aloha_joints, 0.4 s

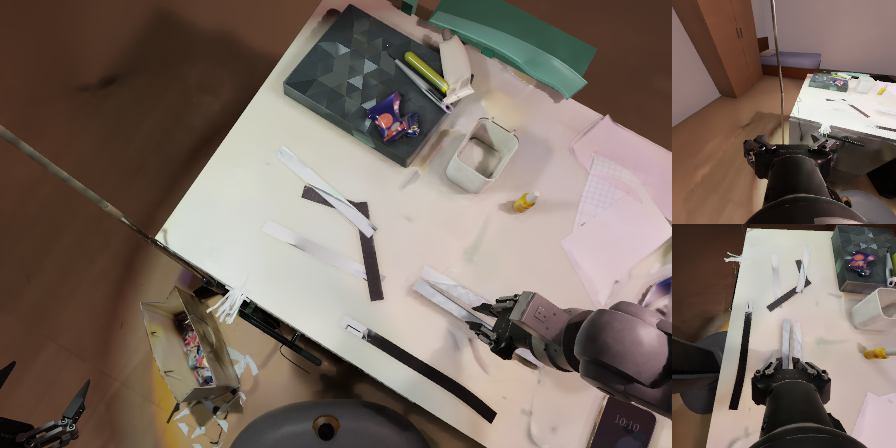R joints 41 27 -125 115 69 -22 -2, 348 -251 25, 21 30 -93, 83 -56 1, 21. L joints 130 -70 -73 -135 -28 31 30, 297 343 155, 77 -21 -60, -27 -96 -1, 102. Camera 303 -30 890, 23 -1 -97, -5 -100 0
[2.266, -1.230, -1.280, -2.364, -0.481, 0.533, 0.522, 1.00, 0.720, 0.472, -2.186, 2.000, 1.207, -0.376, -0.042, 0.21]

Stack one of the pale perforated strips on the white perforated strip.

[2.266, -1.230, -1.280, -2.364, -0.481, 0.533, 0.522, 1.00, 0.696, 0.516, -2.170, 1.904, 1.205, -0.343, -0.108, 0.18]
